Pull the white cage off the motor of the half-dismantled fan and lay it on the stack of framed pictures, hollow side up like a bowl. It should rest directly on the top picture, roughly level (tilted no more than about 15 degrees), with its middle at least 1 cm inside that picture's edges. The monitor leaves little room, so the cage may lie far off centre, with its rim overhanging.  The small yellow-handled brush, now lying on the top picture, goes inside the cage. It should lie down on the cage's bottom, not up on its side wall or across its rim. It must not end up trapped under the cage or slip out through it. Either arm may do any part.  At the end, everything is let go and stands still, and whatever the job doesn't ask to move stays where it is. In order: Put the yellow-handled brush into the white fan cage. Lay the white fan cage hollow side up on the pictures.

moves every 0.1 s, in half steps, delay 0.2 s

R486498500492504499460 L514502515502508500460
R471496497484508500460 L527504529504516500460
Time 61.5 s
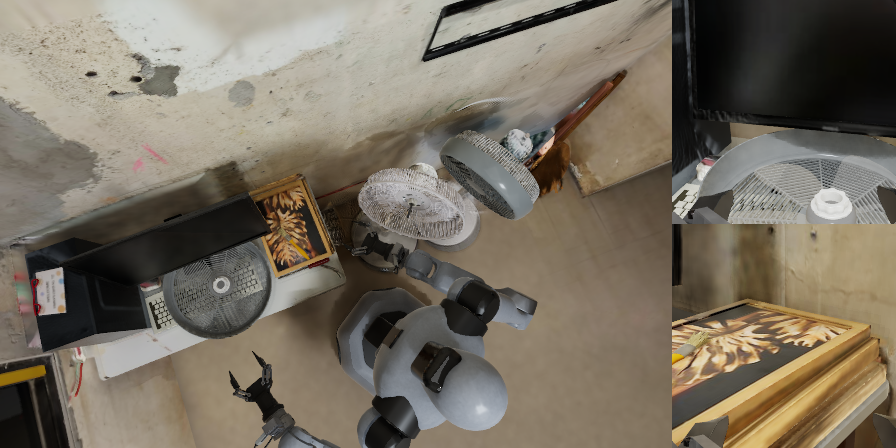C578 R516859319417528548550499587090e658834243 L432822210441528575578499562090e551828108

R449484492476512503460 L539510544506524497471e480462462
R439486491472514501477e427556514 L546512551508530497490e469456455
R451482492482508504489e458534535 L532516533502520498500
R448486488486508502500 L529514529504516496500
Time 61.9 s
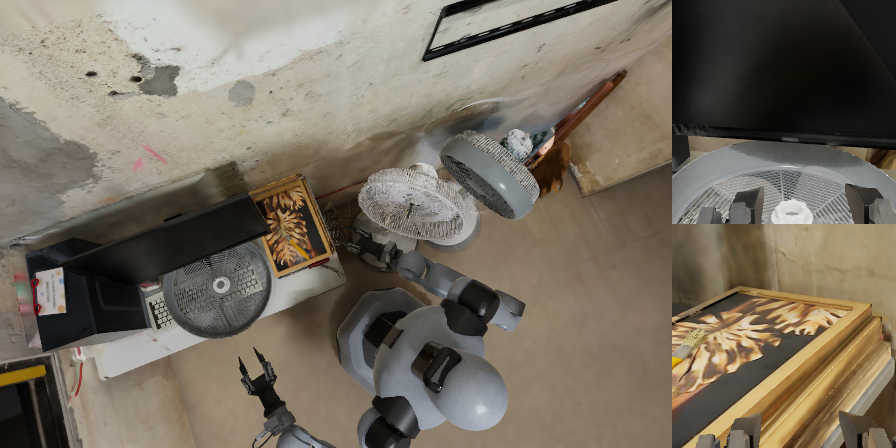C578 R508859318422538550558513581042e649841242 L440821219454524585587496548051e548825105

R440498485482514498500 L539510542506522497500
R435490479482512502500e417542510 L533510539504522498500e465478480
R439496477488510497500e426534523 L530508535504520498500e462478480
R435504473493512493500 L534510536504522498500
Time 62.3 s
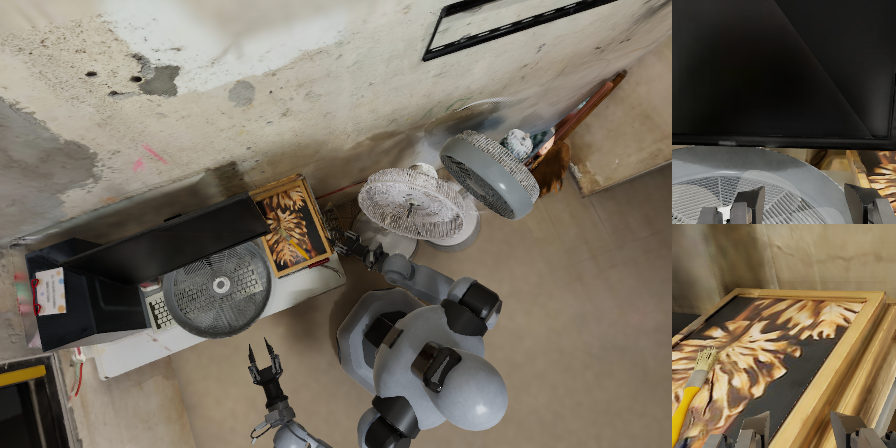C578 R498858315426543551564523573039e634849243 L446823226466522592593493536051e543821101

R428502466491512495500 L537512538506522497500
R433510463499512488500e410522502 L535508540506522497500
R444512466506510485500e426516521 L535508538506520497500
R447510462509506487500 L530506533506518499500
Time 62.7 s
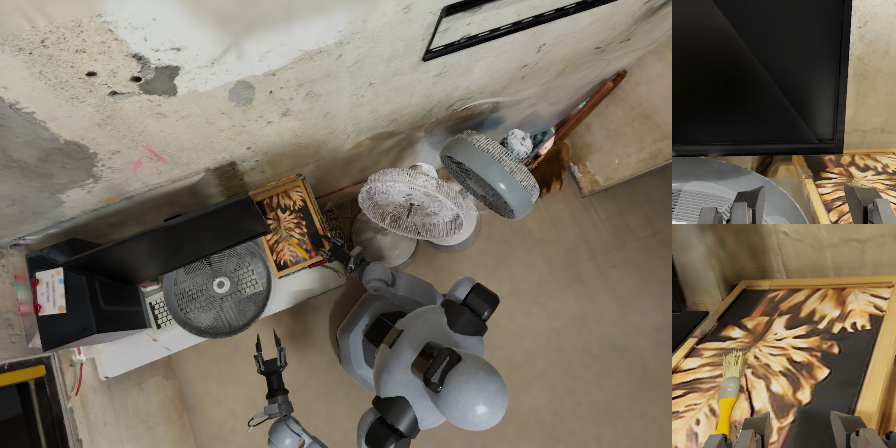C578 R486859311435550558573519565039e617854243 L454825234481519596597491521051e536819100

R465508474505506491500 L521506522504514500500
R473508479505504491500e469504530 L516506520502512498500
R482508484507502491500e476504533 L516504520502510498500
R482506484507500493500 L516504518502510500500
